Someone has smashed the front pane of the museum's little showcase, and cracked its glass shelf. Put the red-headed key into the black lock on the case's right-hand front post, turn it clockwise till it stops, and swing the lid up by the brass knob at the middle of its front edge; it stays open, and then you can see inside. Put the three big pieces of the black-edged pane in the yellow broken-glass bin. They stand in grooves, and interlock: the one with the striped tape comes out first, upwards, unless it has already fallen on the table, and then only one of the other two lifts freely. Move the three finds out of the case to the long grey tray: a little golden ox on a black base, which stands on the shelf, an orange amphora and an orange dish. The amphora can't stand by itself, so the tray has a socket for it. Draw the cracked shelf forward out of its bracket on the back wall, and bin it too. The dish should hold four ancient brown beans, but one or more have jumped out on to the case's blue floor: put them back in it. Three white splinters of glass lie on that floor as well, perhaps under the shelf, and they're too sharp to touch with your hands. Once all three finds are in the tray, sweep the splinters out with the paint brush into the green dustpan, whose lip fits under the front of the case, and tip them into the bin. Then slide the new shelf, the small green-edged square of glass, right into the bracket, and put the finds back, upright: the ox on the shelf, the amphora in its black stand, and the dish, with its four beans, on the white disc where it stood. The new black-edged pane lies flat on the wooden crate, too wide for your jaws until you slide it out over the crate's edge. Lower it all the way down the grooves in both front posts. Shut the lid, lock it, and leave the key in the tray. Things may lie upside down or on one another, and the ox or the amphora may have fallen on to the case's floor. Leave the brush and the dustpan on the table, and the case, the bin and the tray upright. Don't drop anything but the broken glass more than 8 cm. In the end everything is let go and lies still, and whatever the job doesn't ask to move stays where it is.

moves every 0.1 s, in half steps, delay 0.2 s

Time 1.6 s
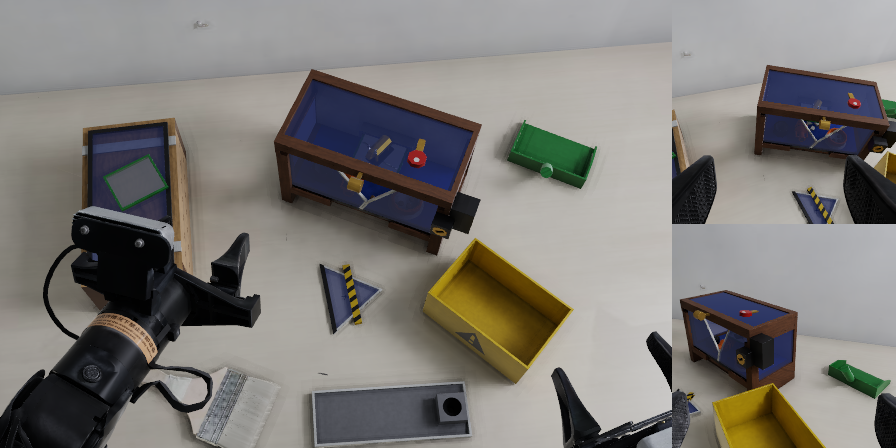C564 R568685304466510594594497534100 L474658326529545584596490473069

L545494545496502502495
L551498550496500502495
L562500561494502503500
L546500543
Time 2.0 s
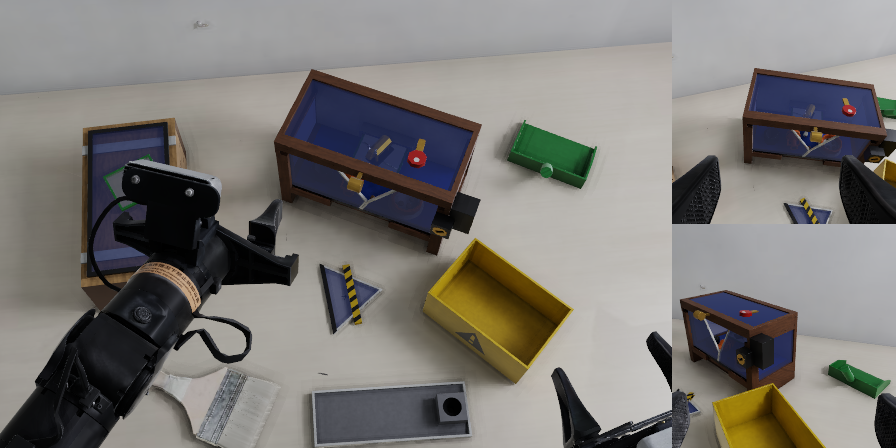C564 R568685304466510594594497534100 L482658335529549582595491471065

L546504541496502504494
L552510544496500504494
L563514555496500504500
L546510539
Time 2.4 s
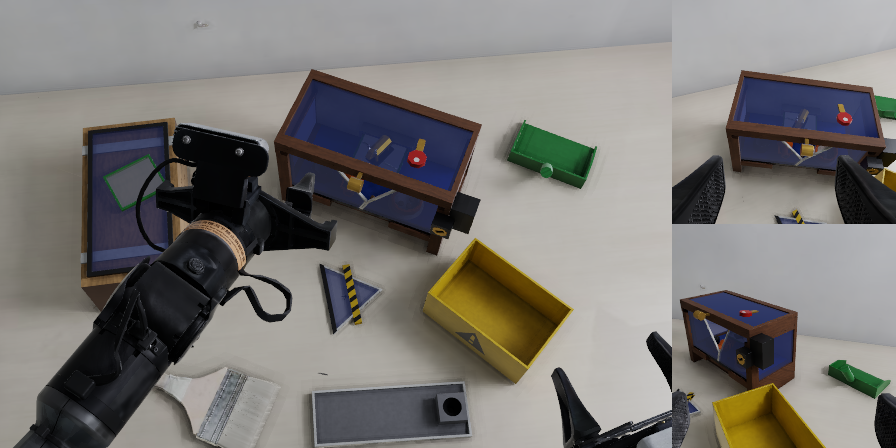C564 R568685304466510594594497534100 L489661343529553580595492471060

L546514537498500502495
L552518540498500502495
L561522547498502504500
L547516533
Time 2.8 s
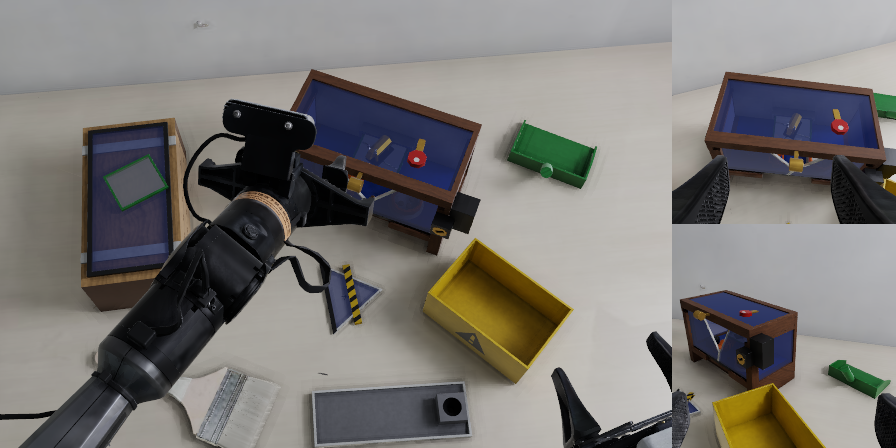C564 R568685304466510594594497534100 L497665350527557578596494471056

L545520531498500504495
L551524534498500504495
L560532541
L545524527
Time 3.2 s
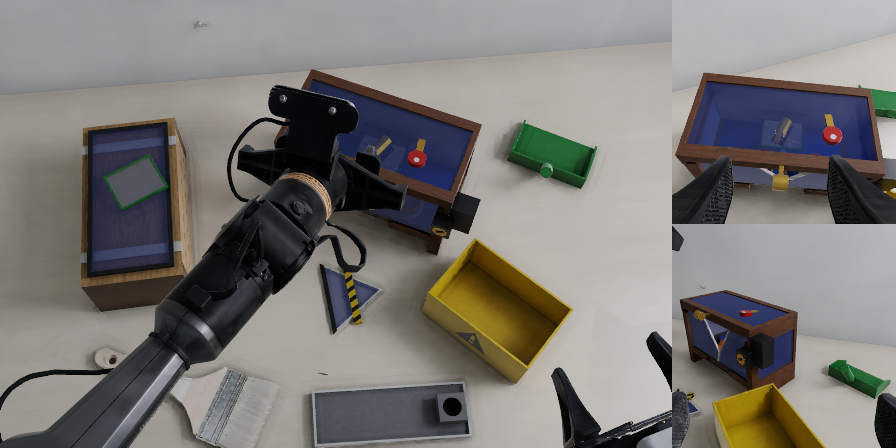C564 R568685304466510594594497534100 L505671357526560576595496471051

L544528525500500502495
L549530527500498504495
L555536530500498504500
L544530521
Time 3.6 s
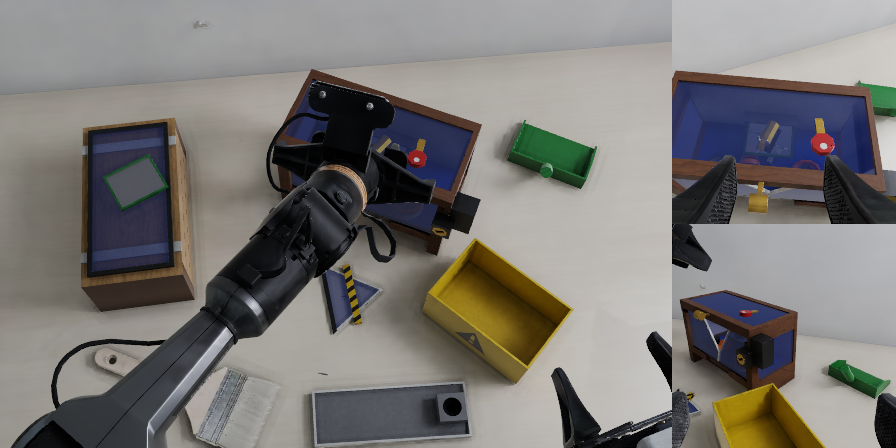C564 R568685304466510594594497534100 L513678362525562575596497470047

L537524516500500502495
L531518513500500500495
L529514513
L527512511500500500500
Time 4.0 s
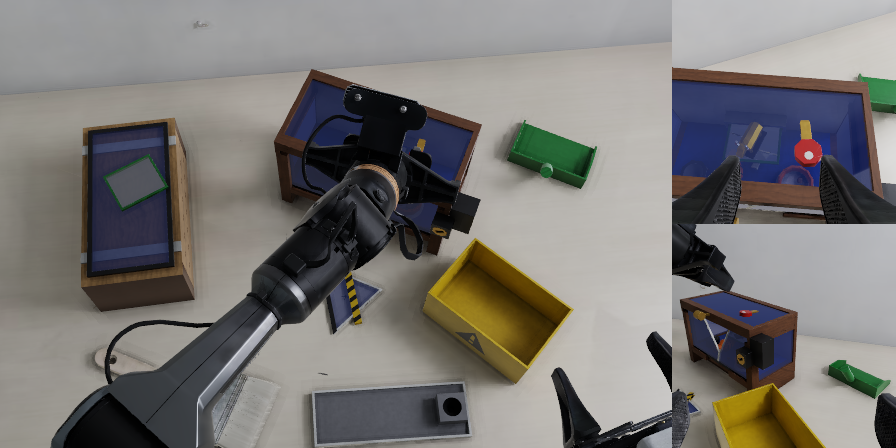C564 R568685304466510594594497534100 L519686365523564573596500471043

L523508509
L519502506
L518500504
L518500504502498500500
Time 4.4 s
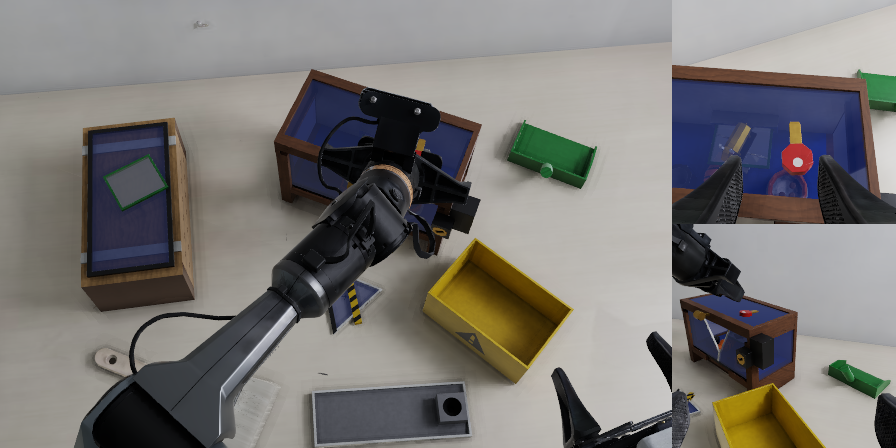C564 R568685304466510594594497534100 L523690367522565573596500471042

L517500506
L517500506
L512496503
L508490501
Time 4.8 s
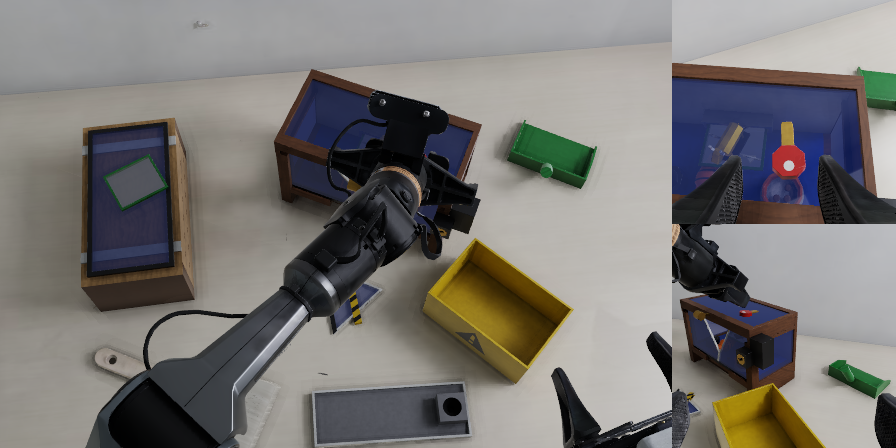C564 R568685304466510594594497534100 L525693368521566572596501471042

L506486501
L506486501
L506486501
L506484501
L506488501
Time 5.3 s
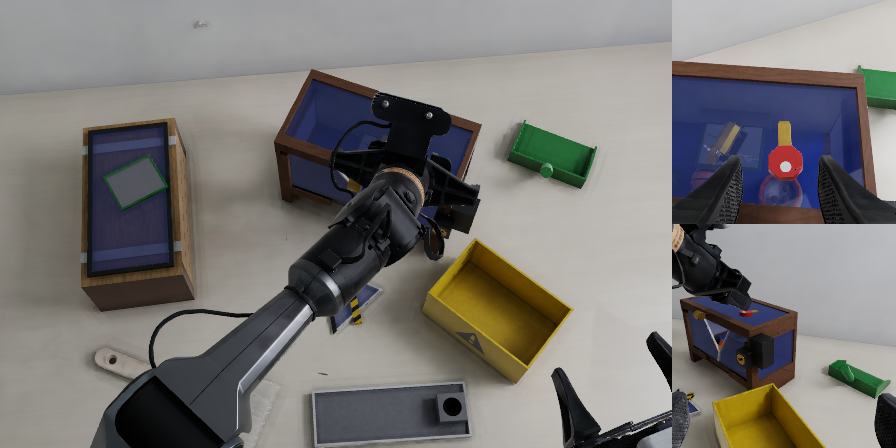C564 R568685304466510594594497534100 L525694368521566572596501471042

L504492500
hold
hold
hold
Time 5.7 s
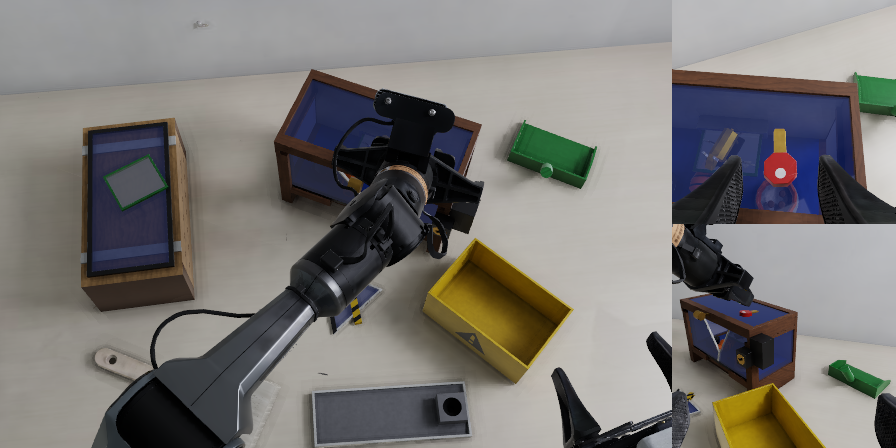C564 R568685304466510594594497534100 L526692368522564573596501471042

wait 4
L501514506
L503526510
L504532515500498500500
L504528515
L505520513
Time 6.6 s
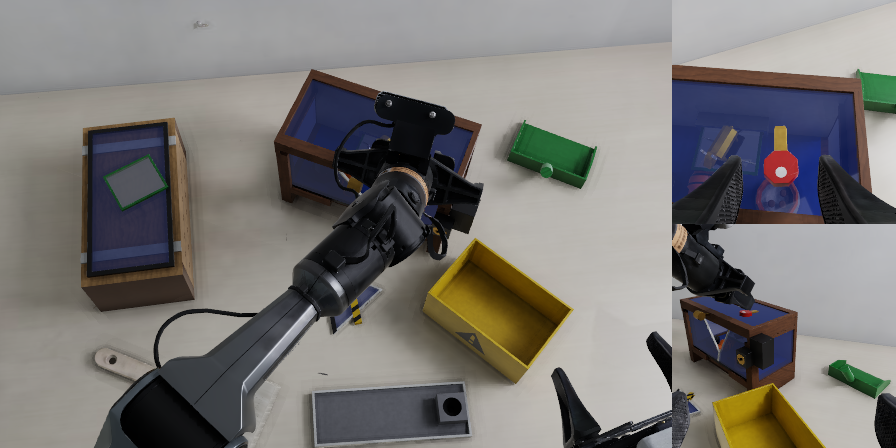C564 R568685304466510594594497534100 L526695369521565573596501472042

L505512511
L505508511
L505510509502500498500
L507512509
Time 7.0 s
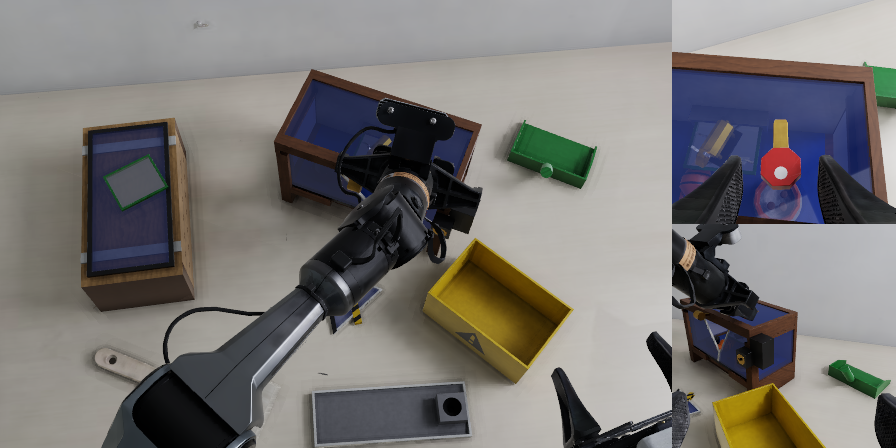C564 R568685304466510594594497534100 L527699370520566573596502473042

L505510509
L503508506
L502508504
L502508502
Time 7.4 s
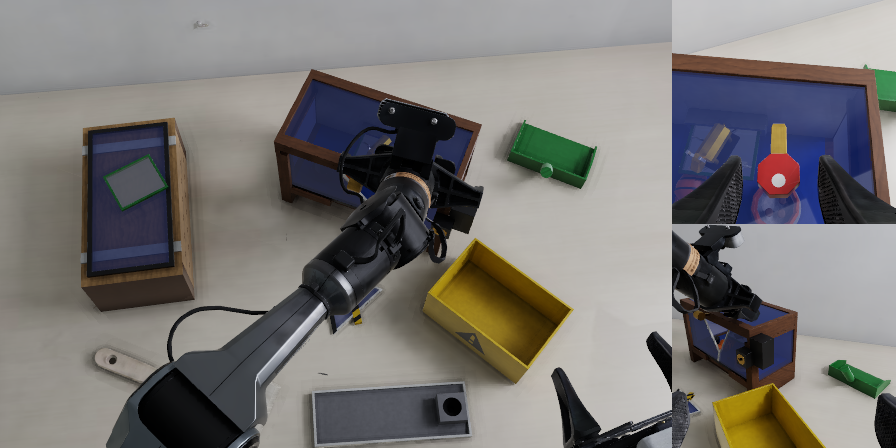C564 R568685304466510594594497534100 L527700371520565574596501473042

L502508502
L502508502
L500508502
L500508500
L498508500
L498506500
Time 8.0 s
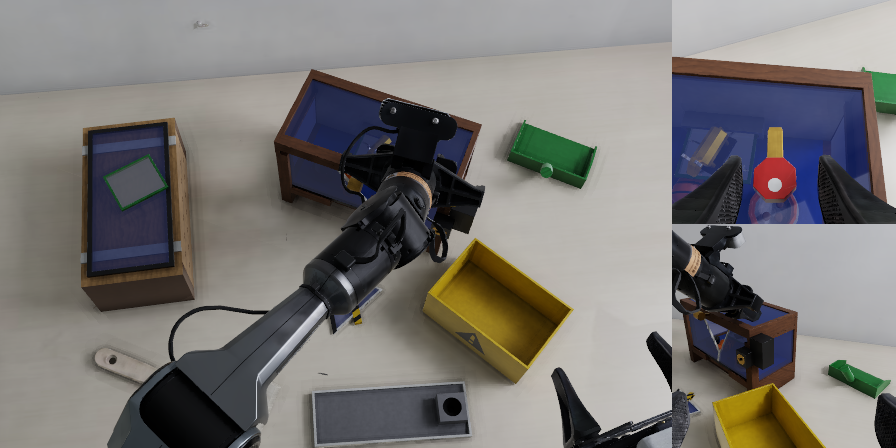C564 R568685304466510594594497534100 L528700371521564574596501472042

L498506498
L498506500
L498506500
L498506498
L498506498
L498506500
L498506500
L498504500
L498506500
L498504498
L498504500
L498504500
L498504500
L498504500
L498504500
L498504500
L498504500500498500460
L498504500500498500460
L496504500500498500475
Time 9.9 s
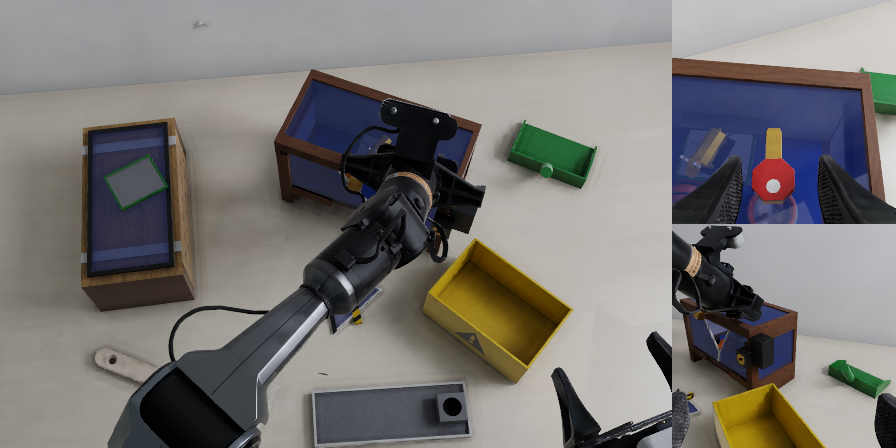C564 R568685304466510594594497534100 L528700372521564574596501472034

L496502500498498502480
L496504500498498502480
L496502500500498502480
hold
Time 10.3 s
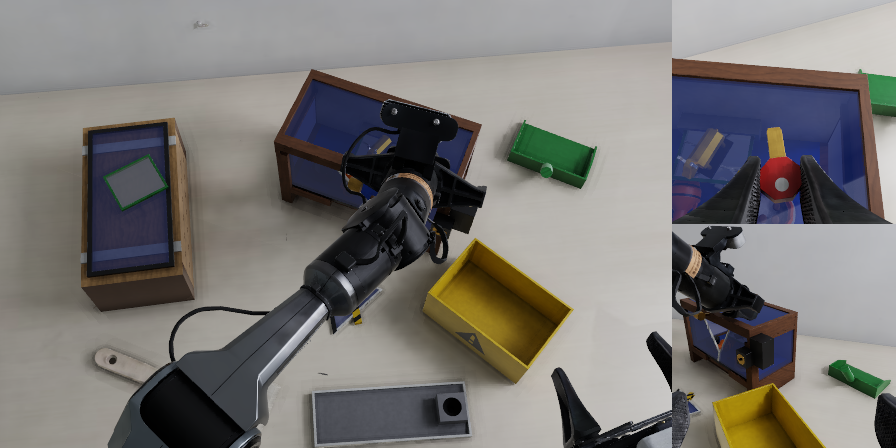C564 R568685304466510594594497534100 L528700372521563574596500472022

hold
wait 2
L496470496498500500490
L495440489498502498490
L498436462497506490490
